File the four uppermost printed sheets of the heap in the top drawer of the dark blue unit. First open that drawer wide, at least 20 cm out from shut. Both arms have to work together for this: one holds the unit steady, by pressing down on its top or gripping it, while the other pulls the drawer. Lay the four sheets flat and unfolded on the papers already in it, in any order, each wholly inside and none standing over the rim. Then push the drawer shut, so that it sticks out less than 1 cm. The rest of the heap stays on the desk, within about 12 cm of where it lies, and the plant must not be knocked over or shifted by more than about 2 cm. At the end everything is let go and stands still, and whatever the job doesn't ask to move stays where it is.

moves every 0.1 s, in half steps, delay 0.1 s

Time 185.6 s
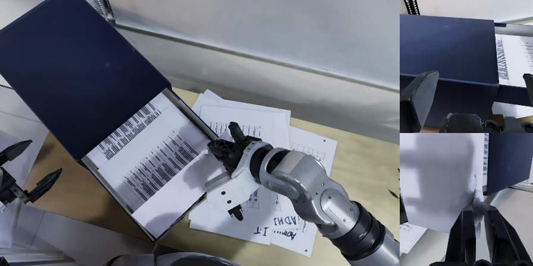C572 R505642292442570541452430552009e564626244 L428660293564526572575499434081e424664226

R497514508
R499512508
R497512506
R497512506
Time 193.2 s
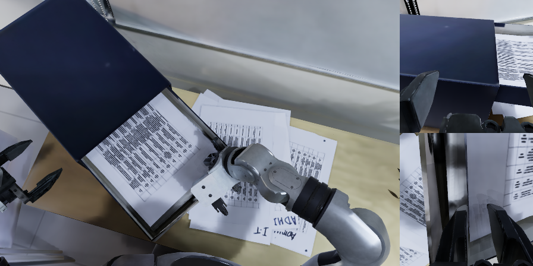C572 R506678292463591519437460567018e559629255 L428660293564526572575499434081e424664226

R498476500504500504500
R498466500507500505500
R494456503509500507500
R492450505509500509500
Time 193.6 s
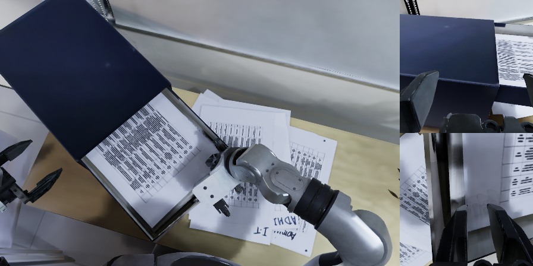C572 R507676291463591519437461567018e559628254 L428660293564526572575499434081e424664226

R492450505511500511500
R492460505509500509500
R492472505507500507500
R492480503505500506500
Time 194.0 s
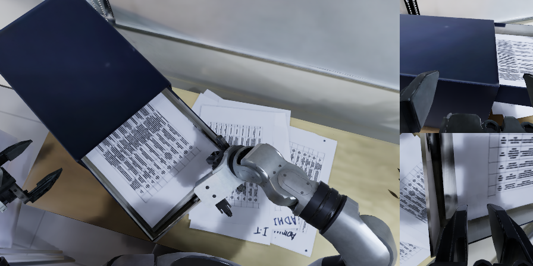C572 R507671291461590522439457566018e560627252 L428660293564526572575499434081e424664226

R492484503504498504500
R492484503506498503500
R492484505507498505500
R492486503506500503500
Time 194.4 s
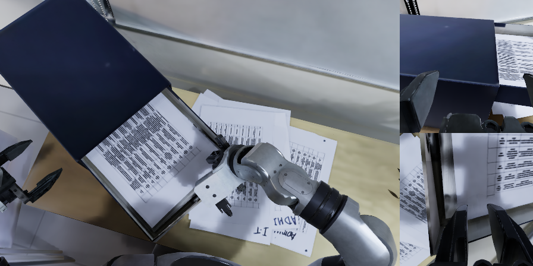C572 R506670291461589521439457566018e560627252 L428660293564526572575499434081e424664226

R494488505
R496492502
R498496502
hold
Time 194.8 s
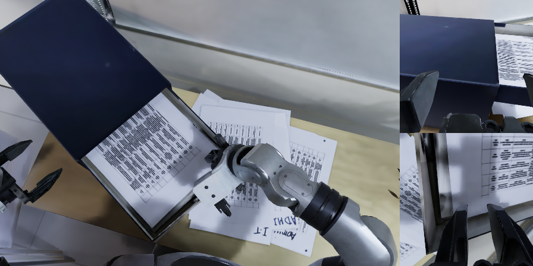C572 R506669292460588523439455565018e560627251 L428660293564526572575499434081e424664226

hold
hold
hold
R505502487502500504493
R510504479505500506493
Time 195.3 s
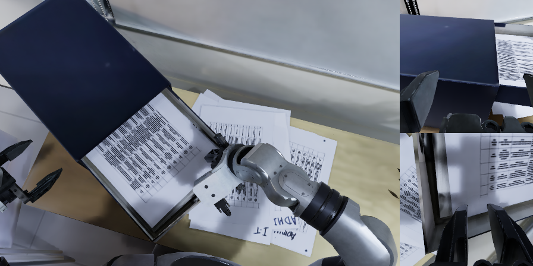C572 R506668292459588524440454565017e561627251 L428660293564526572575499434081e424664226

R513506469507498505500
R511508467507498505500
R511508465507498505500
R508510475
